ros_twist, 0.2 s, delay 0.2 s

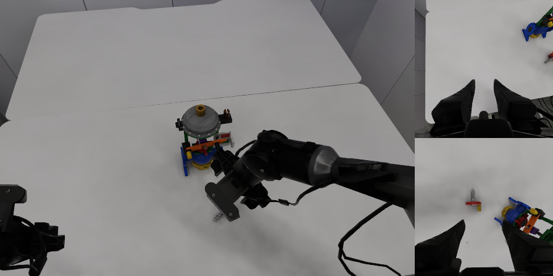R 313 -43 104, 26 15 -95, 74 60 30, 73. L 220 319 176, 50 -5 -87, -11 -99 0, 36. Camera 14 44 688, 60 -6 -80, -10 -99 0

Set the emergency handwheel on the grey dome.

right_twist: {linear: {x: -0.017, y: 0.001, z: -0.054}, angular: {x: -0.03, y: 0.11, z: 0.03}}
right_gripper: {position: 0.074}
left_twist: {linear: {x: 0.000, y: 0.000, z: 0.000}, angular: {x: 0.00, y: 0.00, z: 0.00}}
left_gripper: {position: 0.036}
